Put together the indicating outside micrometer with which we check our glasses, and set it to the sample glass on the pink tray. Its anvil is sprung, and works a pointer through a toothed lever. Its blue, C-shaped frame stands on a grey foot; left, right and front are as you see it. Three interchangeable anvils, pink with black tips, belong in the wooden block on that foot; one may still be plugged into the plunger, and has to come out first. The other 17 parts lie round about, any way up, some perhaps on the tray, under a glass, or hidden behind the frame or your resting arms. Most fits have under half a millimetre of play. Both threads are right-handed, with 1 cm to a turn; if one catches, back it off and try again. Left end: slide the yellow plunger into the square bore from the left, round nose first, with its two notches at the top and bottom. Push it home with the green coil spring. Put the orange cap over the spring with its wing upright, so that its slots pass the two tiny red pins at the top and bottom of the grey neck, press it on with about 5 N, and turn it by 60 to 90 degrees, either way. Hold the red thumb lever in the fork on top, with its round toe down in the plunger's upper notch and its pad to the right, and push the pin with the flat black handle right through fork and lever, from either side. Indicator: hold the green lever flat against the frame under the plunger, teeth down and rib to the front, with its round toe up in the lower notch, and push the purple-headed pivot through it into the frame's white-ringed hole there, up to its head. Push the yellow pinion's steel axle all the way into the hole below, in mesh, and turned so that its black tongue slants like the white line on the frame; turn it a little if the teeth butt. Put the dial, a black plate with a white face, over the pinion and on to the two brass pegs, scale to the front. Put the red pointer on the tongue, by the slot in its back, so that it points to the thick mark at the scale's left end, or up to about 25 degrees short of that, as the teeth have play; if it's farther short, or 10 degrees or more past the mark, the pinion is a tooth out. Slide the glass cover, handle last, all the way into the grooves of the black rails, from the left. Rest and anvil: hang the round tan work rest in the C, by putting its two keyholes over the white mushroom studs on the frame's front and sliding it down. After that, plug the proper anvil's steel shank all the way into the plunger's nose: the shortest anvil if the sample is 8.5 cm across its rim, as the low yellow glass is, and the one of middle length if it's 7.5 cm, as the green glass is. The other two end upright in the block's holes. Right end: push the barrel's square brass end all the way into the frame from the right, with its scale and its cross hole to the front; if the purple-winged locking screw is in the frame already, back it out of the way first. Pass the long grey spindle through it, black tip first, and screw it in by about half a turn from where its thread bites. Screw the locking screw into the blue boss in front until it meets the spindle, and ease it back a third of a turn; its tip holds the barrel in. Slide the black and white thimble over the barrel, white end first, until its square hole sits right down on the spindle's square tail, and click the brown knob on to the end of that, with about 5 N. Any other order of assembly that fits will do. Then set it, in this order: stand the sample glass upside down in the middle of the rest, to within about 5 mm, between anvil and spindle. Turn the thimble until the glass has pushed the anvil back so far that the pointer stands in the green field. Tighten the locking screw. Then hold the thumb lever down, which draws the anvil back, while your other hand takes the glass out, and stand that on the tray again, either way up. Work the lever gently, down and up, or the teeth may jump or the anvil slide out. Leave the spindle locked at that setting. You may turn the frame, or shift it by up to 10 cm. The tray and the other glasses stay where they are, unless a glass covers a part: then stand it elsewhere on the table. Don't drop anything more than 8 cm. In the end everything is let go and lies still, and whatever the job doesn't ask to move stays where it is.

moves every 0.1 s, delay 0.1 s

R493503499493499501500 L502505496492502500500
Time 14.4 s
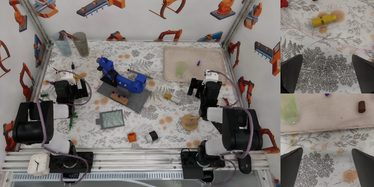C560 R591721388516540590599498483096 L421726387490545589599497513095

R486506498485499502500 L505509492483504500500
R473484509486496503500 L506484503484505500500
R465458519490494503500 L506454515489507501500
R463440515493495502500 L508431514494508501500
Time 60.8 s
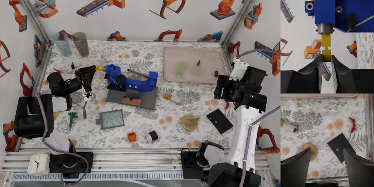C560 R599683356506572569600500491063 L454690391585500552501600498016

L492498503501496500490
L494498503501497500490
L496498503501497500490
L497498503
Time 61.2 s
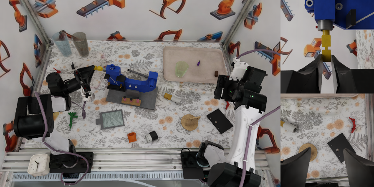C560 R599683356506572569600500491063 L452690391585500553501600498016

L497498502
L497498503
L497498502
L498498502
L498498502
L498498503
L499498502
L499498502
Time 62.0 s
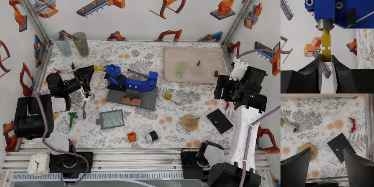C560 R599683356506572569600500491063 L452690391584500554501600498016

L499498502
L500498501
L500498501
hold
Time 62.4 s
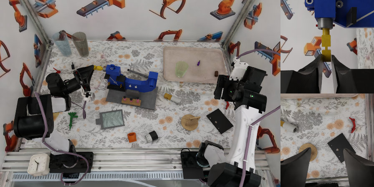C560 R599683356506572569600500491063 L452689391584500555501600498016

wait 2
L501500500500501501490
L502501500
L504501500
L505500500499502502490
L506500501
L506499501
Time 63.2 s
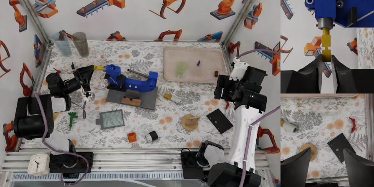C560 R599683356506572569600500491063 L452689391584500555501600498016

L508498501
L511498500
L513497500501502501490
L512497500
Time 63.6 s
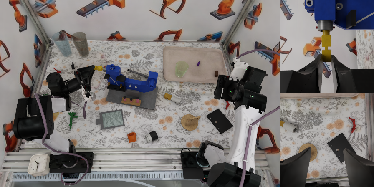C560 R599683356506572569600500491063 L453689391584501554501600497016

L508498500
L506498500
L505498500
L505498500
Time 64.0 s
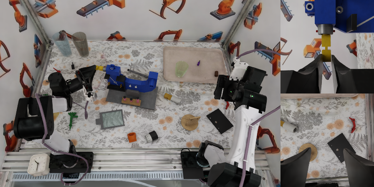C560 R599683356506572569600500491063 L454689391584501554501600497016

L505498499
L505498499
L504498500
L503499500
hold
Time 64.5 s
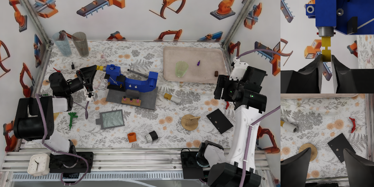C560 R599683356506572569600500491063 L455689391584501554500600498016

hold
hold
hold
L501499501
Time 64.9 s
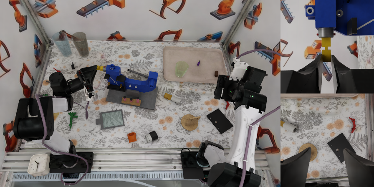C560 R599683356506572569600500491063 L456689391585501553500600498016

L502499502500499500490
L505499501
L507499500
L505499501
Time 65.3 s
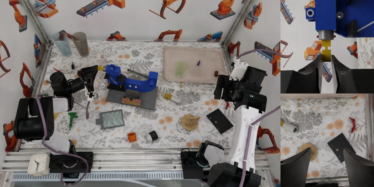C560 R599683356506572569600500491063 L457689390585501553500600498016

L504499500
L505499500
L506499499
L506499499501498500490
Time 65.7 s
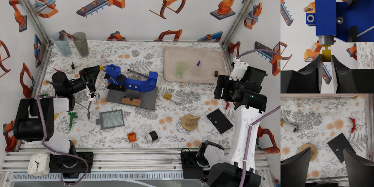C560 R599683356506572569600500491063 L459689390585502552500600497016

L505499499
L503499499
L502499499
hold
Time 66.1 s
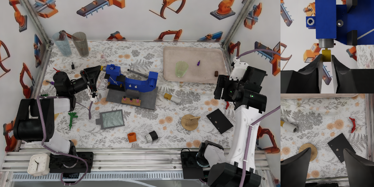C560 R599683356506572569600500491063 L460689390585502552500600497016

hold
hold
hold
L497499500
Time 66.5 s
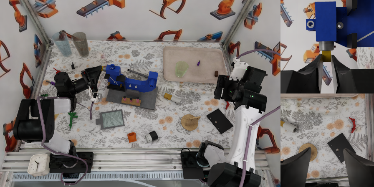C560 R599683356506572569600500491063 L461689390585502553499600497016

L497499500
L497499500
L497499500
L498499500
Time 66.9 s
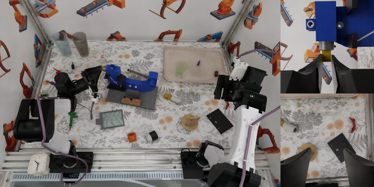C560 R599683356506572569600500491063 L461689390585502553499600498016

hold
L500499499501501500514
L500499499501501500511
L500500499500501500509
L500504499
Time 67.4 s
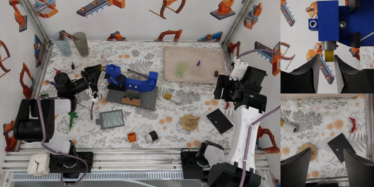C560 R599683356506572569600500491063 L461688390584500554499600500027

L500505499
L500505500
L500505500
L500505500
L500505500
L501504500
L501503499
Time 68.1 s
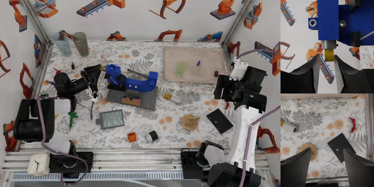C560 R599683356506572569600500491063 L461688390584501554499600500027

L501502499
hold
hold
hold
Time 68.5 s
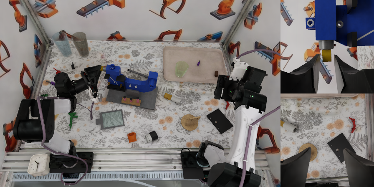C560 R599683356506572569600500491063 L461689390584502554499600498027

hold
hold
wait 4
L499499498501501500500
L498499495501502500500
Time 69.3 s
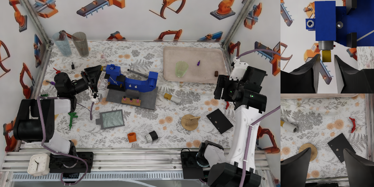C560 R599683356506572569600500491063 L461689390585502553499600498026

L490499490
L483499486
L474506491494496500540
L470514498487491499540
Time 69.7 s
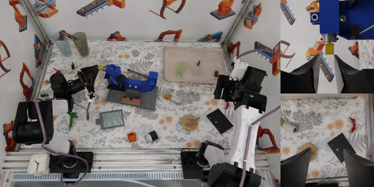C560 R599683356506572569600500491063 L456687388584501554500600499034

L471518506481486499529
L471521511477483499505
L470519513476481500500
L467516513476479502500
